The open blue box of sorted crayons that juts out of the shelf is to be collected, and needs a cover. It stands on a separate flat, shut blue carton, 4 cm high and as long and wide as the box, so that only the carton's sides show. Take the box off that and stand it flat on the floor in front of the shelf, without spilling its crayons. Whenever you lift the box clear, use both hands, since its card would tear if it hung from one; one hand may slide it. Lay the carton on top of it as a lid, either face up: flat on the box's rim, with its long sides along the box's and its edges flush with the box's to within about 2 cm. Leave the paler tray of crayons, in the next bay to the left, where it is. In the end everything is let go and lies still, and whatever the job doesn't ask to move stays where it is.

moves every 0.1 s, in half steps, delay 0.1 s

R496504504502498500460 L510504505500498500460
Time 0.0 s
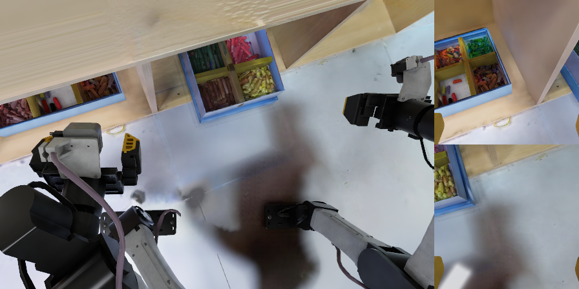C579 R602627287498589545600501504094 L467624265499553585600500502094

R491508509502498500460 L517510508498498500460
R482518520506496501460 L536520518496492498460
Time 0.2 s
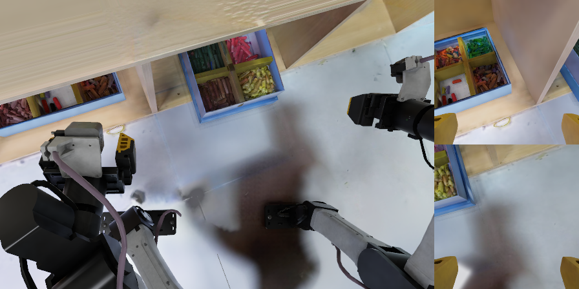C579 R602628287497590544600501505064 L468624266500554584600501500064

R475524528510494501475 L544530524492484497475
R469530529510494503487 L546540527490472495487
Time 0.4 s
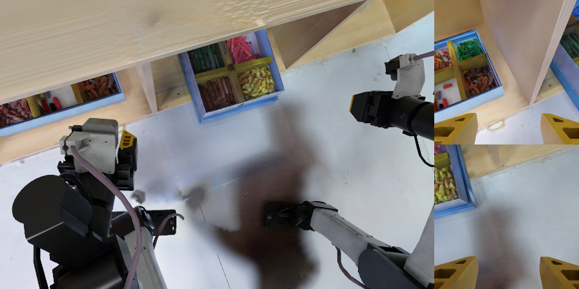C579 R600630290496589546600500507038 L475625268505554584600501494038

R467526527512494503500 L529542529490458497500
R467520525514496503500 L515536532492452497500
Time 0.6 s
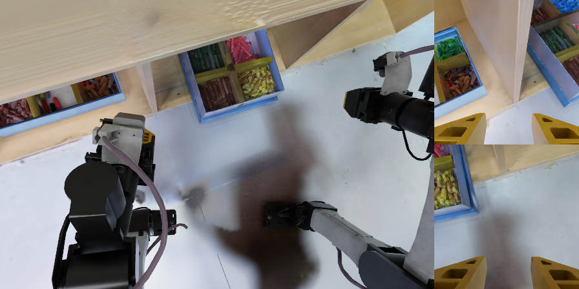C579 R597633293495588547599500510031 L483629269508557582599500490031

R470522523514496503500 L514534540494450499500
R469522525514496503500 L522534542496456500500
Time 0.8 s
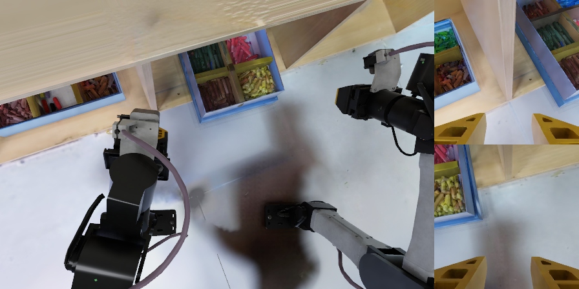C579 R595636296493586550599500513030 L487632272504560580600500496031

R469522525512496505500 L532532541498462500500
R469524525512496505500 L536530540498464498500
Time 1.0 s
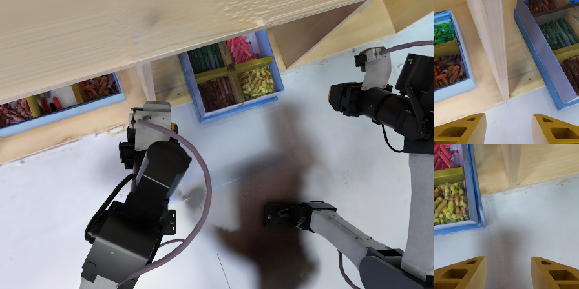C579 R592639299492584553599500516030 L491636275498563578600500502031

R467524527512496505500 L544530541500468498500
R467524527512494505500 L548526541502470496500
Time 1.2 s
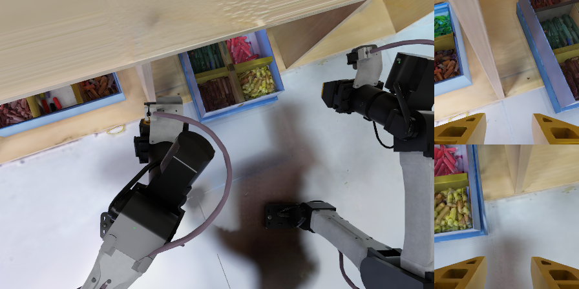C579 R589642301490583555598500518030 L496640278493566575600502508031

R467526529512494505500 L550520543503474494500
R467532531510494505500 L552516545505476492500
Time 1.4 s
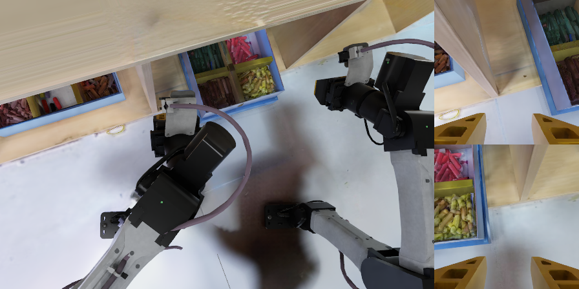C579 R587644304488580558598500520030 L501645281488569572599504512031

R467532529506494505500 L552504547507478493500
R464540535506496505500 L545510553507480493500
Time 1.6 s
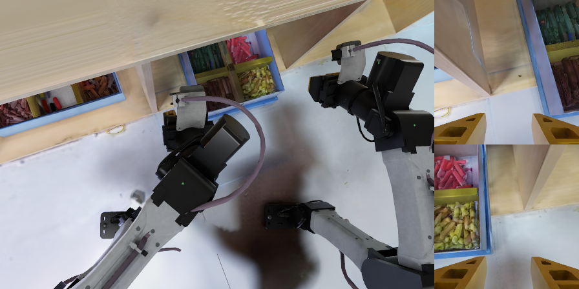C579 R584646307486578561597499523030 L505649284485570570598504517031

R462546542506496505500 L540516562507482493500
R467544533 L531512553505486494500
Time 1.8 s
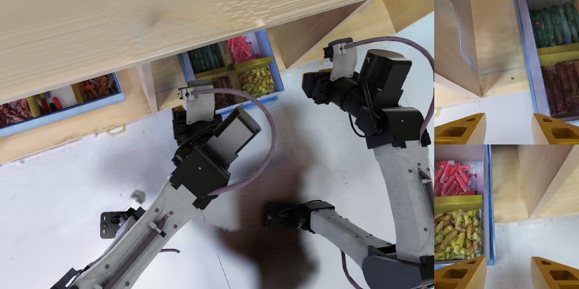C579 R581649311484576563597499525030 L509651288483571569598503521031

R471546533500498504500 L521514556504488496500
R472540537504500504500 L514512562505490494500
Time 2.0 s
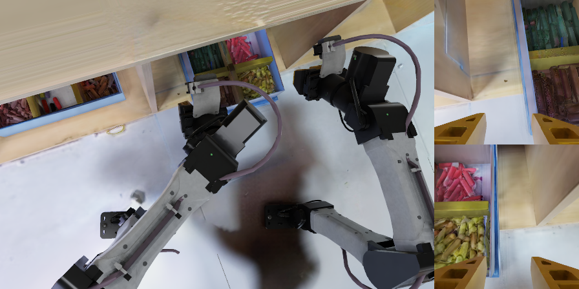C579 R578653313482576563596500527030 L512655291482571568597503523031

R472538535504500502500 L508514561504490496500
R482532522 L506508543502494498500
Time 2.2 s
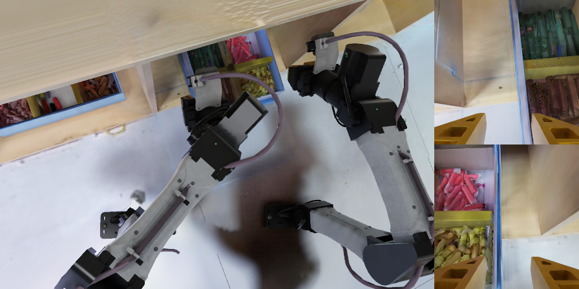C579 R575655317481574564596500529030 L513657296481571567597502526031

R486526519500502502500 L506504537
R488520521 L506500539504496496500
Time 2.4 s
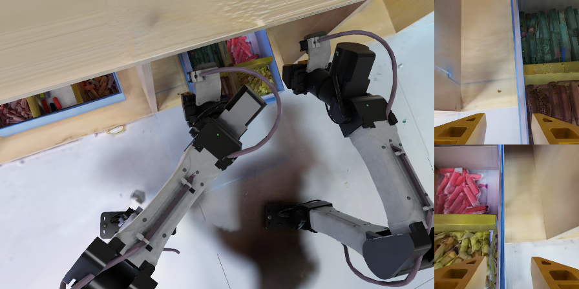C579 R573658319480574564596500529030 L513659298479572566596502527031

R486522519 L506500539
R488522515500502502500 L507502535
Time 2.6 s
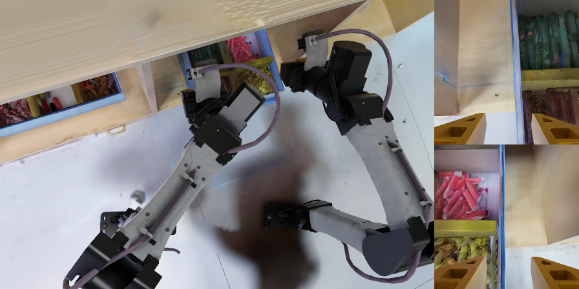C579 R572659320480574565596500530030 L513660300479572566596501529031

R493516513 L507498531
R495514512 L507494527502500500500
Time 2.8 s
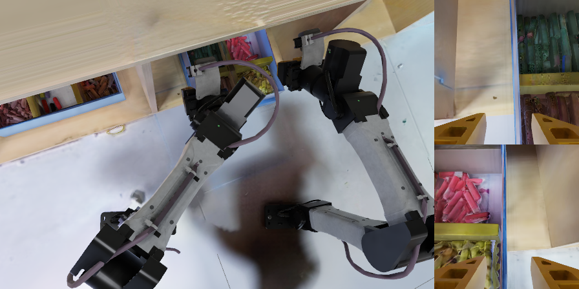C579 R571661321480573565595500530030 L513662302479572566596501529031

R493514511 L505494527
R491514513500502502500 L505494529
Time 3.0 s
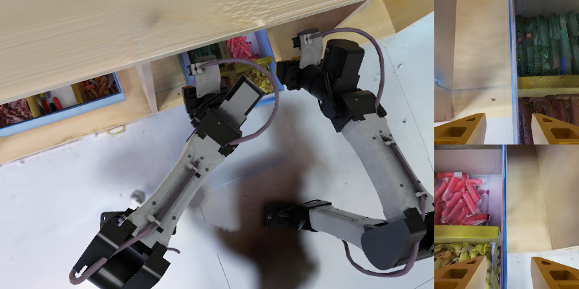C579 R571661322480573565595500530030 L513662303479572566596501529031

R491514513 L505498529
R495510510 L506494525
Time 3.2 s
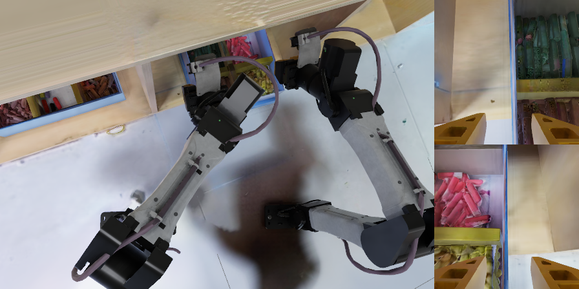C579 R570662323480573565595500530030 L513663304478573565595502530031

R497506506 L506490519
R499502506 L504486517
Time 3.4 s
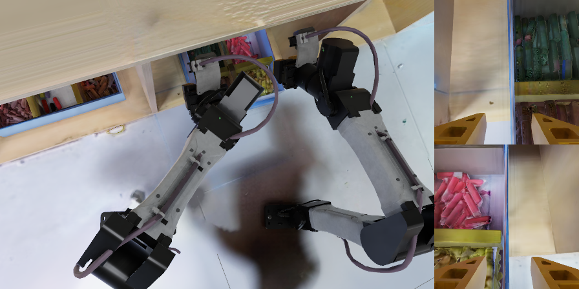C579 R570663323480574565595500531030 L514664305478573565595502530031

R500502504 L504486517
R498502504 L504486517
R499502506 L504486517
R499502506 L504486517
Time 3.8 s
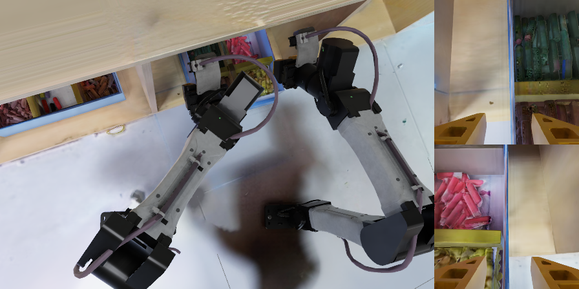C579 R570663323480574565595500531030 L514664305479573565596502529031

R499502506 L503490512
R499502506 L501496506
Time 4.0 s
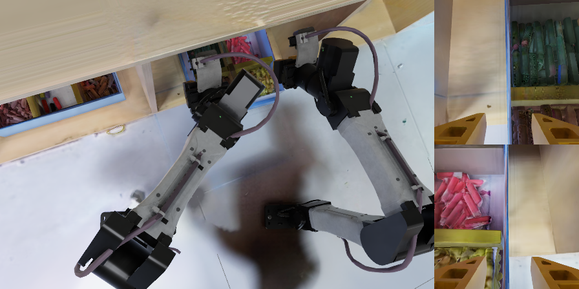C579 R570663323480574565595500531030 L514663306479572566596501529031

R500502504
R500502504
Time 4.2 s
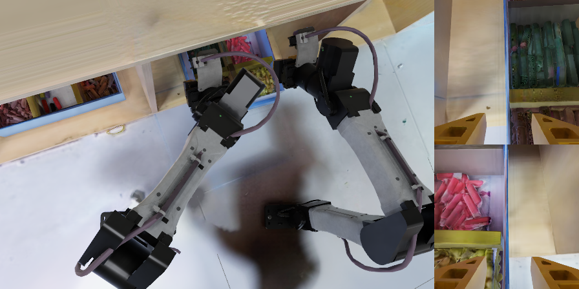C579 R570663324480573565595500530030 L514663306479572566596501529031

hold
L498498502
L498498502
hold
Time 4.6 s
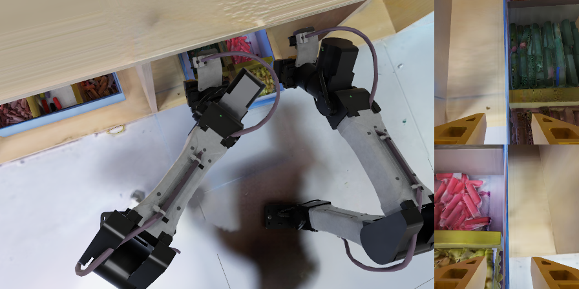C579 R570663324480573565595500530030 L514663307479572566596501529031

hold
hold
